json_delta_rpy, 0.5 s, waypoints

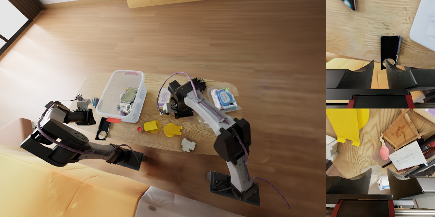R 327 -20 87, -1 2 -100, 94 35 0, 48. L 148 576 83, 36 6 -93, 15 -99 -1, 34. Camera 54 -2 728, 38 19 -90, 23 -97 -11

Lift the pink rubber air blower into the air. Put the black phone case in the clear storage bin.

{"right": {"position": {"x": 5.6, "y": 14.4, "z": -40.5}, "rotation": {"roll": -2.1, "pitch": 0.5, "yaw": 9.2}}, "left": {"position": {"x": 2.8, "y": -11.4, "z": -24.8}, "rotation": {"roll": -1.8, "pitch": 2.0, "yaw": 0.1}, "grip": 0.39}}
